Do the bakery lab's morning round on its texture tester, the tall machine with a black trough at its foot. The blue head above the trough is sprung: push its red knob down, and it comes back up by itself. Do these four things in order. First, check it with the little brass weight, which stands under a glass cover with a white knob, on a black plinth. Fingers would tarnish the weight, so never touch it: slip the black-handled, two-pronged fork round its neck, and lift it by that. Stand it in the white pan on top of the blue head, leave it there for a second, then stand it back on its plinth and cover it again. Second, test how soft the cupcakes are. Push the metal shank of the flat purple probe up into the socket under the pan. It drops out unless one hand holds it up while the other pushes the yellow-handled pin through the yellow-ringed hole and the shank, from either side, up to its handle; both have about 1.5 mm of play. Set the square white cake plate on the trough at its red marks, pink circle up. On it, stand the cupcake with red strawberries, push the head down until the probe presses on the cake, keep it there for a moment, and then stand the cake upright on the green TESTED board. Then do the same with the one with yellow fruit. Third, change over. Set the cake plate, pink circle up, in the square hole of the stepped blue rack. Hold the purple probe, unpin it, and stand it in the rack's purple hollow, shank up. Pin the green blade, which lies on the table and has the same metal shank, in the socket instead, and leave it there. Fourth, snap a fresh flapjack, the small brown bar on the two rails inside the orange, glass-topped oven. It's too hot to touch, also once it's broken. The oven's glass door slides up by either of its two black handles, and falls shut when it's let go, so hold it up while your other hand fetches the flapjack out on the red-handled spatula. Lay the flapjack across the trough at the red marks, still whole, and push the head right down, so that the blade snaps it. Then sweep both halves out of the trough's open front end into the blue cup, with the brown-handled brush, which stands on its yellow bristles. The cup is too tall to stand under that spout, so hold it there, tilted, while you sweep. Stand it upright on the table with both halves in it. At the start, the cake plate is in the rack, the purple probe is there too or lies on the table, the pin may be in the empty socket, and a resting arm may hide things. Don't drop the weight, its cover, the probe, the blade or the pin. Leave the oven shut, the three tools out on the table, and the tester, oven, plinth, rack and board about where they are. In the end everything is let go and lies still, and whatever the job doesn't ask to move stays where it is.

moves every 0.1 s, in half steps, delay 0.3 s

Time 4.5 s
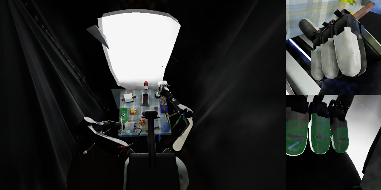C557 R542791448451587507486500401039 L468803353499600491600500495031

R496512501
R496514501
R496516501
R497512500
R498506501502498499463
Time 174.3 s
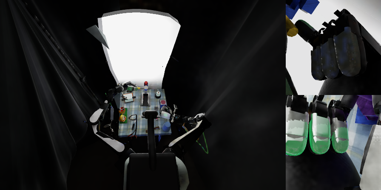C557 R554802406495571570600505502018 L485753430597477510503549587013

R497506497
R497504500
R498502501498500501520
R500502500498500501520
R500502500500500500517
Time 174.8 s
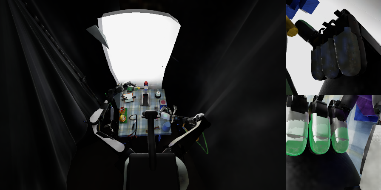C557 R554803405495571570600506502018 L485753430597477510503549587013

R500502500499500498510
R500502500499500498508
R500500500500500500506
R499500498500500500506
R499500498500500500505
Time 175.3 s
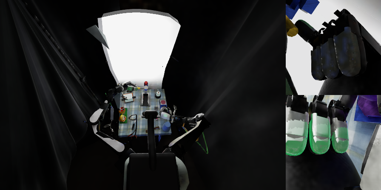C557 R554804405494572570600506502027 L485753430597477510503549587013

R500500500500500500505
R500500500500500500505
R500500500500500500505
R500500500500500500505
R501480492500500500505
R500462484500500500505
R499442477500500500505
R501434476499500498505
R476432462485502497505
R453430450473504496500
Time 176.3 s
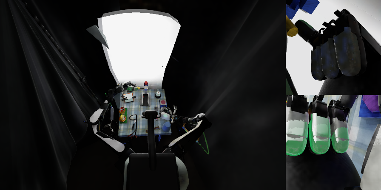C557 R553800403494572569600506502028 L485753430597477510503549587013

R441442448472504497500
R442458452475502498500
R455476465479502497500
R449488467482502497500
R441500463477502498500
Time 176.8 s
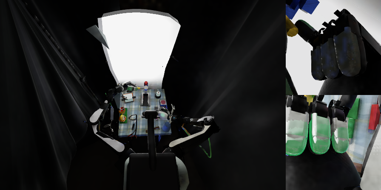C557 R544788393496584554600506499028 L485753430597477510503549587013

R450502469480502498500
R446508470482500500500
R443522466477500498500
R446522470480498498500
R446528472483498498500
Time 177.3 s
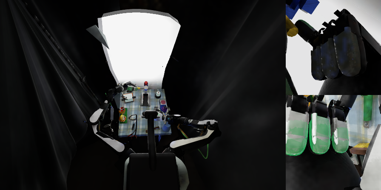C557 R532788384499594534600503494028 L485753430597477510503549587013

R453534474484500500500
R457536476484498500500
R464532478484498500500
R474524488492498499500
R485522494494500499500
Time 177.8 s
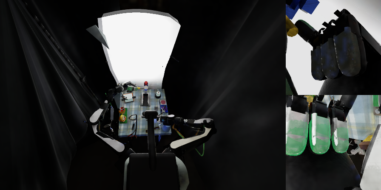C557 R521795377500598517600501493028 L485753430597477510503549587013

R488520495
R492520496
R493520495494500499500
R493520495
R493516498
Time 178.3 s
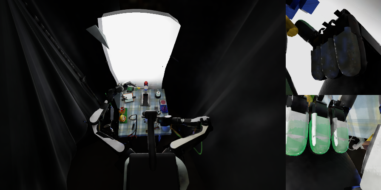C557 R518799376500599513600500493028 L485753430597477510503549587013

R493516495497502500500
R496514495
R499508498
hold
hold
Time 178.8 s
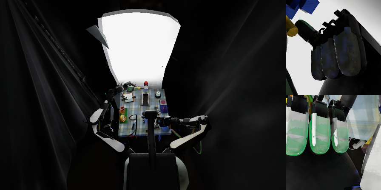C557 R516803375501599511600500493028 L485753430597477510503549587013

hold
R498502501496500501500
R497504503488500502500
R497504505488498502500
R499504508488496502500
R501510507483498501500
R499514508480498501500
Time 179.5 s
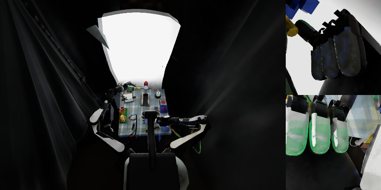C557 R517805374501600503600500492028 L485753430597477510503549587013

R499518508483498501500
R498518504487498500500
R500518500487500500500
R499516498490498501500
R499516498493498501500
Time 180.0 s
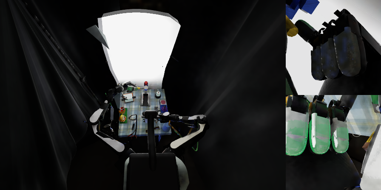C557 R517808376499599488600500492028 L485753430597477510503549587013

R500518497
R499518496
R501512494497502500470
R499506496497502500470
R501502494497500500481
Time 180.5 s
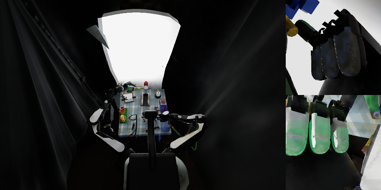C557 R517811376499599485600500493028 L485753430597477510503549587013

R501502494497500500486
R499502496497500500486
R499502496497500500486
R499500496
hold
hold
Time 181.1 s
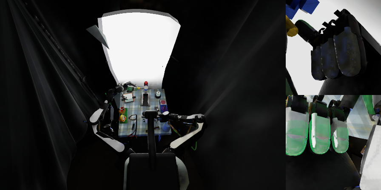C557 R516812376498599485600500493018 L485753430597477510503549587013

hold
R500484500
R500466503
R499454506
R498448510507498502490
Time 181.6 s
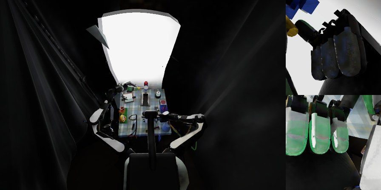C557 R516812376499599483600500492018 L485753430597477510503549587013

R488442502502504512490
R481434495495510519490
R477436488485516526490
R479444484479518525490
R481452487476520525490
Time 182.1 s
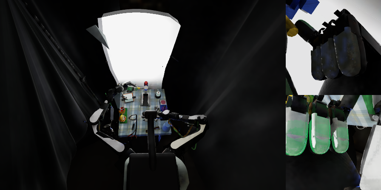C557 R515803375495598480599504490018 L485753430597477510503549587013

R482456491477518522490
R483458496477520522490
R484460500477520522490
R485462504475520523490
R486464509475520523490
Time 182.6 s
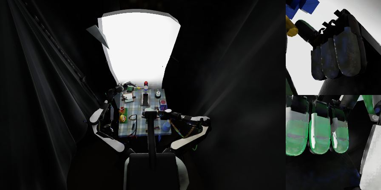C557 R509791371469587463593520471018 L485753430597477510503549587012

R486466514477520522490
R490468522477522522490
R490468529477522522490
R490468529477522522490
R493472535478524521490
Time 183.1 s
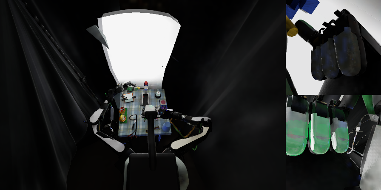C557 R505783371447569451582528450018 L485753430597477510503549587012

R492474538477524522490
R495476541475524521490
R497478547477524519490
R498480551478524521490
R499482555478524521490
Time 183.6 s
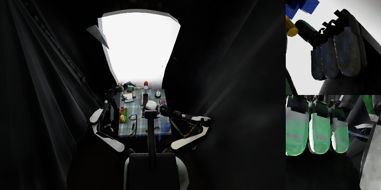C557 R503776378426547451565528429018 L485753430597477510503549587012

R500482560478526521490
R503484563480526519490
R505486566480526519490
R506490570481526521490
R509492576481528521490
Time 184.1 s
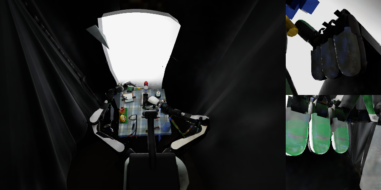C557 R502772390412526460546522414018 L485753430597477510503549587012

R511494579481528521490
R511496579483528520490
R513500581484528518490
R506500557490518513490
R504498551493514511490
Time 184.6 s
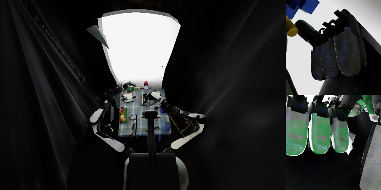C557 R505770408402501481519510402018 L485753430597477510503549587012

R504496551495514509490
R504496551493516511490
R505498543495514509490
R500496528498508504490
R498494523500506503490
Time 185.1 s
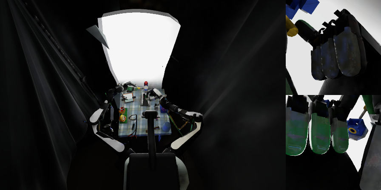C557 R507771420401491494505503400018 L485753430597477510503549587012

R498492523501504504490
R498492523501504504490
R497492521501504502490
R495492519501504502490
R495492519501504504490
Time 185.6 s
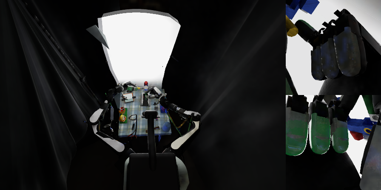C557 R507771426401486501499500400018 L485753430597477510503549587012

R497494518
R500494513
R501494507
R501494504
R501494504
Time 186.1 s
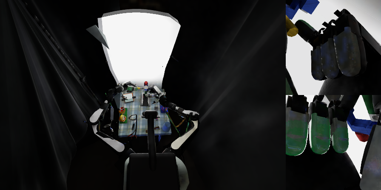C557 R506771429401484503497500400018 L485753430597477510503549587012

R501494504
R501494504
R503496503
hold
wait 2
R500500500500502503490 L503498500
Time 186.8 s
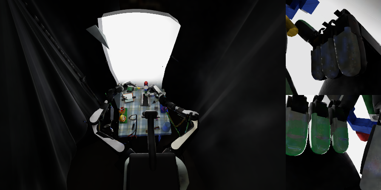C557 R506770430401484503497500400018 L485753430597477510503549587012

L508496501497502497491
R500498500 L508496501
R500496500501502502490 L506498501
R500494500 L504498499
R497494497
R497494497
R499492498
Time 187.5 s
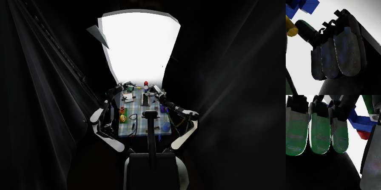C557 R506769431402483505495501400018 L485753431597476510504550586012

R500488500
R499486498
R499488498
R499494498
R500496500
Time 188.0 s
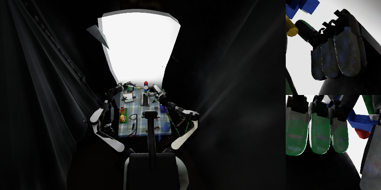C557 R506768430402483504495501400018 L485752431597476510504550586012

R500496500
R500496500
R500496500
hold
hold
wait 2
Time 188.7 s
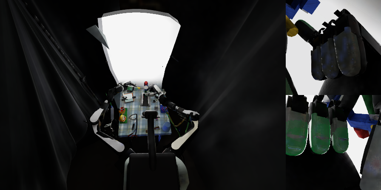C557 R506767430402483504495501400018 L485752431597476510504550586012

hold
R502494499 L504502499
R503490500 L507504496
R503486500 L506504498
R502488499 L503504497
R500486500
R500490500
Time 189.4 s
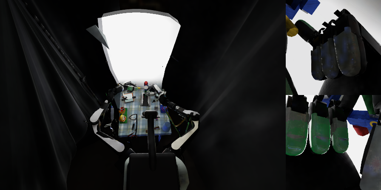C557 R506765430402482505495501400018 L486752430597476510504550586012

R500494500
R502496499
hold
hold
hold
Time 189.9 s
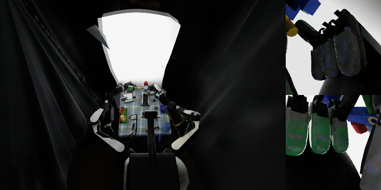C557 R506763430402483505495501400018 L486753430597476510504550586012

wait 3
L503498500
L504494502
L507496502
L510496499
L510496499
L510496499
